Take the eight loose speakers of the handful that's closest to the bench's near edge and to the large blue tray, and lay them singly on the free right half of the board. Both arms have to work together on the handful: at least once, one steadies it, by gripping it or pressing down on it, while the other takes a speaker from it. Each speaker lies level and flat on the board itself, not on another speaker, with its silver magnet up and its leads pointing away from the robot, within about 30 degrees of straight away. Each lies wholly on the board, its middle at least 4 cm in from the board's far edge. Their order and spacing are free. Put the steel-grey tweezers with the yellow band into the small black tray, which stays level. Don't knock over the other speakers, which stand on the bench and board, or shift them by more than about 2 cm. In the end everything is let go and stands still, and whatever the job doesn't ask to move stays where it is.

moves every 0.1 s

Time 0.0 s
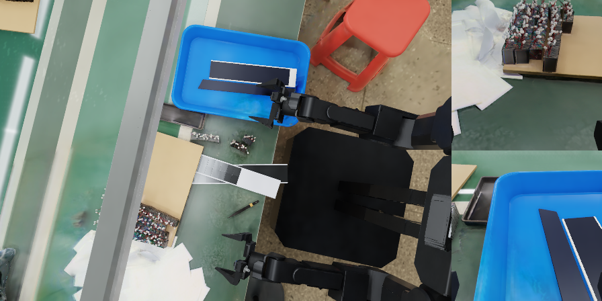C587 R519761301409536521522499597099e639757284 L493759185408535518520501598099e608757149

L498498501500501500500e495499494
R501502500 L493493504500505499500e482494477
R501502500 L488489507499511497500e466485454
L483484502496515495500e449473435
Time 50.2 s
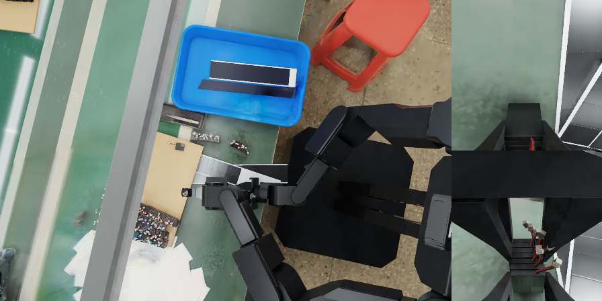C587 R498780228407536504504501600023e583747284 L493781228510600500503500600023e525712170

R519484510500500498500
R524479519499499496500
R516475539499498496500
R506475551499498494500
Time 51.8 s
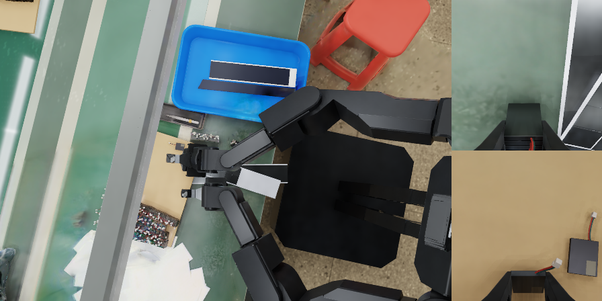C587 R461777254443582502505501600023e551714289 L492781228509600499502501600024e525712170

R482517507501503498500 L501500502
R485512508501503498500 L501500501
R487510507501502498500
R488509507501502498500
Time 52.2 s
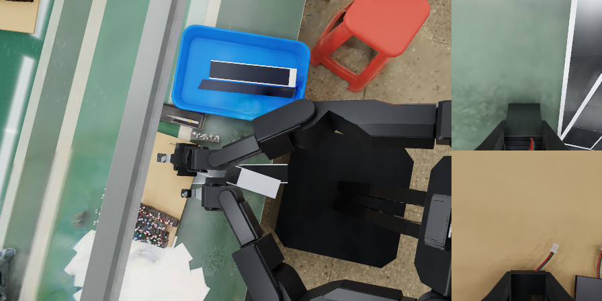C587 R455780255443582502505501600023e547710281 L492781228509600499502500600024e525712170

R495508506501502498500
R500506506501503498500
R501502503
R501503503
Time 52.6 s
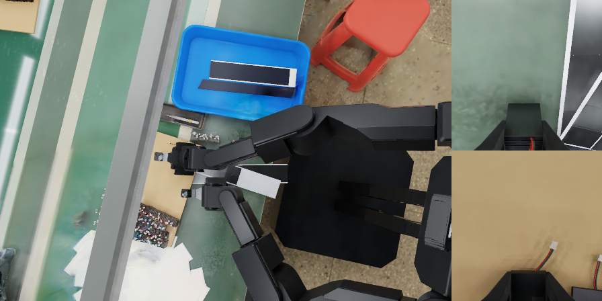C587 R453781256444583504507500600023e545708277 L492781228509600499502500600024e525712170

R501502501
R501502501
R501502500
hold
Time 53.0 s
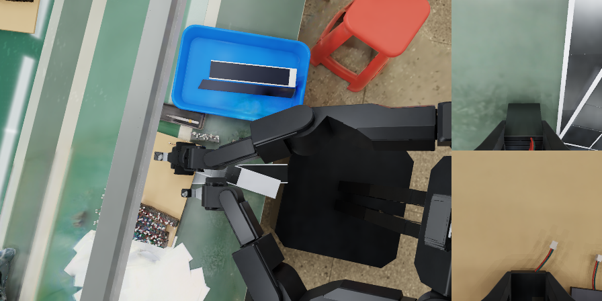C587 R453781256444583504507500600023e545708278 L493781228509600499502500600024e525712170

R502492500500500500523 L500500501500500500522
R505484500500500500523 L501500500500500500522
R513469492499497504515 L500491500500500500516
R522460489500496507500 L500483499
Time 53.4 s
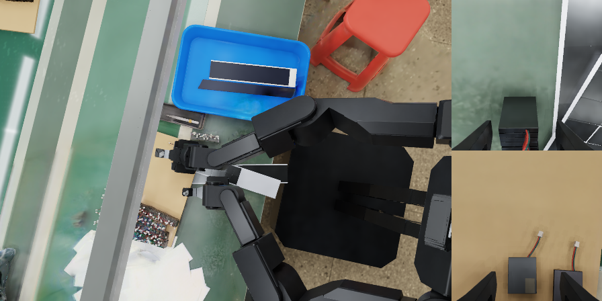C587 R456774258445583507512500599045e548711285 L494780229511599500503500600045e525711168

R542469477500494513500 L496470487501503507500e490476476
R557478466500492518500 L492459475503505514500e490471457
R572487459499492520500 L489466449503509524500
R580491459499492521500 L493480438505511529500
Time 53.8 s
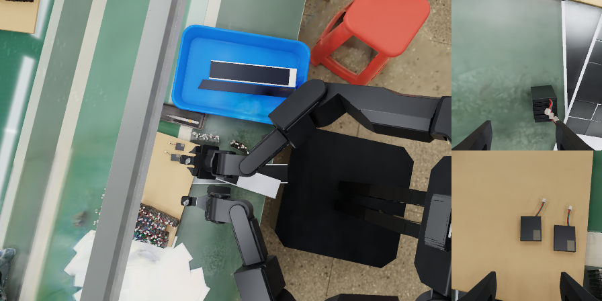C587 R472768253429570509511498599045e559722296 L489766220485599505513497599045e524704153

R578493454499492522500 L506492437506513527500
R573496449498492521500 L511496439506514526500
R560507443497493517500 L506491445506512525500
R548512444498496517500 L503488446505509523500
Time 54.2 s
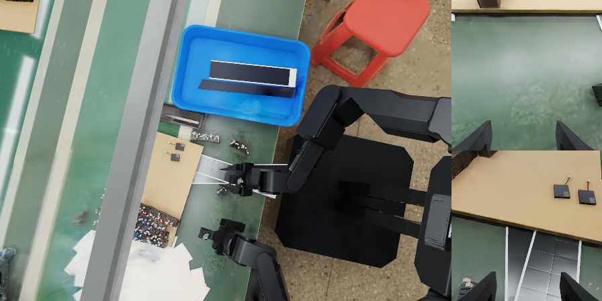C587 R495768238411545506506499600045e574737295 L490763200451585520534497594045e537707124

R526524456499497512500 L502492457503506517500
R510539471499498506500 L503496466501503510500
R494535499 L500497482501501506500
R489524509502503499500 L499498490
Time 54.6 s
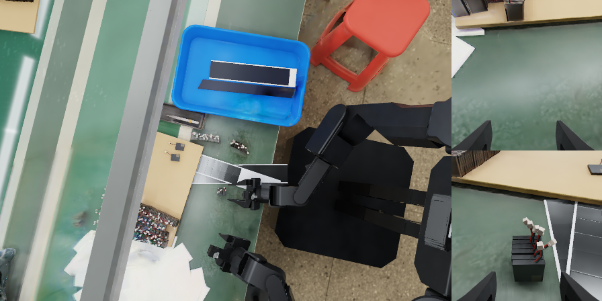C587 R500779228407537503504501600045e582746285 L491762192442577526539499592045e545705113

R491506503 L499500491
R495498496 L498500490
R497494496 L498500490
R497494497 L498500490
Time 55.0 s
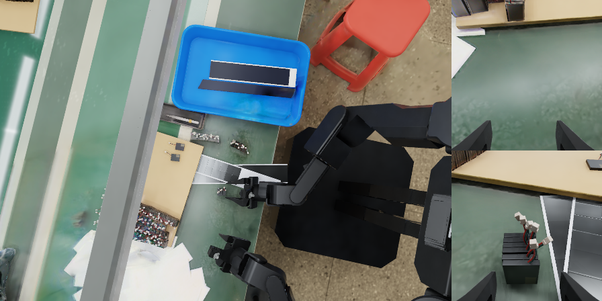C587 R498782229407537505505499600045e582746284 L491762191441577526539498592045e546705112

R497494497 L498500492
R497494497 L499500495
R498495497 L499500498
R499496497
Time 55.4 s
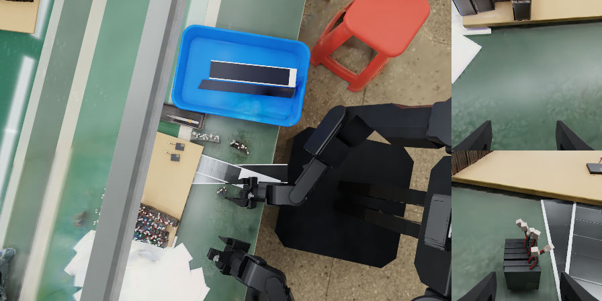C587 R497781229407537505505499600045e582746284 L491762189441577525538499592045e546705112

R500498498
R500498499
hold
R500499499499499500476
R500499499499499500476
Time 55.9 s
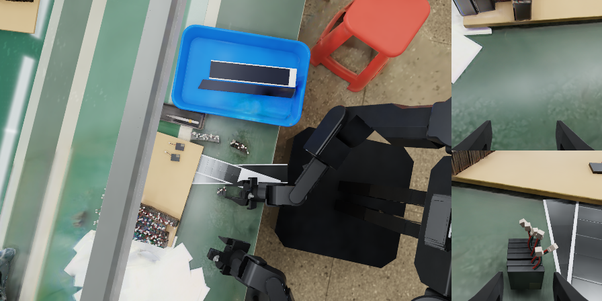C587 R497781228407537504504500600029e582746284 L491762189441577525538499592045e546705111

R500499501500500500486
hold
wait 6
R506493500
R512487500
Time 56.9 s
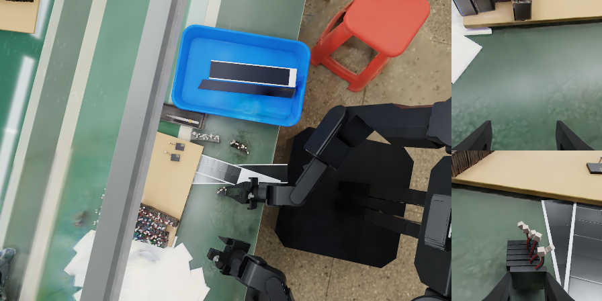C587 R498779228407537504505501600023e580745285 L491762189441577525538499592045e546705111

R510468500499499492500
R506457501499499482500
R482452515498498480500
R467467529497498476500
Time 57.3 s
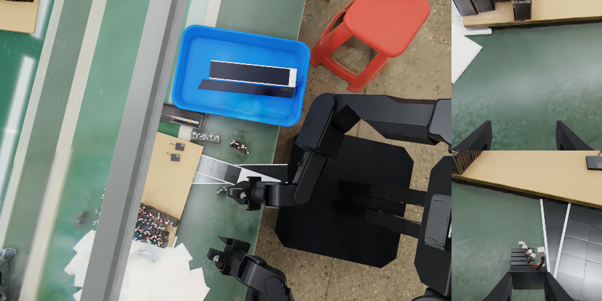C587 R500768229420560502504502600023e569736291 L491762189441577525538499592045e546705111

R463495553500501471500
R458505566501504470500
R456513570502506469500
R453511570502507471500
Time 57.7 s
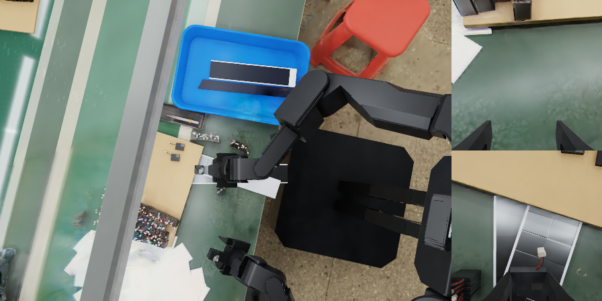C587 R486769248459591497500504600023e557716301 L491762189441577525538499592045e546705111

R457520556503507481500
R463531540503508489500
R479535513501505493500
R487532504501503496500
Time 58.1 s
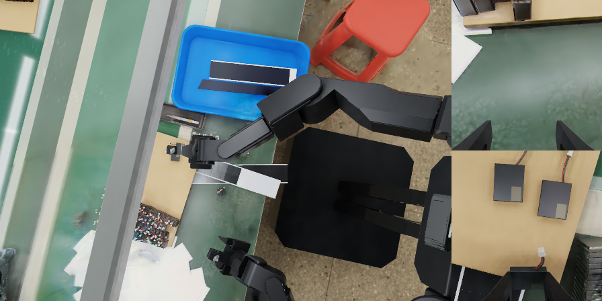C587 R472776259470596500505501600023e550708296 L491762189441577525538499592045e546705111

R491523506501502497500
R493518509501504497500
R498513506500503498500
R501509506500502498500
